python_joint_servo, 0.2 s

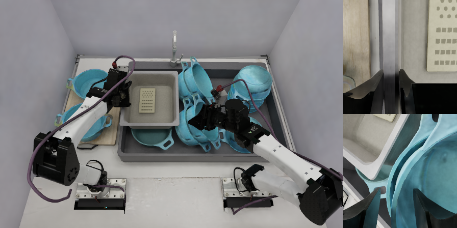R joints 32 54 32 -3 -18 32, 224 -80 194, 56 72 -42, 48 -69 -54, 40. L joints -18 79 61 -32 -10 -11, 338 218 167, 63 -1 -77, -1 -100 1, 18. Camera -190 30 975, 50 -2 -87, -1 -100 2
right.servo_j([0.553, 0.950, 0.562, -0.056, -0.308, 0.563])
right.gripper.move(0.040)
left.servo_j([-0.317, 1.387, 1.067, -0.561, -0.174, -0.192])
left.gripper.move(0.018)

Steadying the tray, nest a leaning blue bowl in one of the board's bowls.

right.servo_j([0.551, 0.949, 0.559, -0.064, -0.301, 0.565])
left.servo_j([-0.314, 1.389, 1.075, -0.570, -0.184, -0.191])
left.gripper.move(0.000)
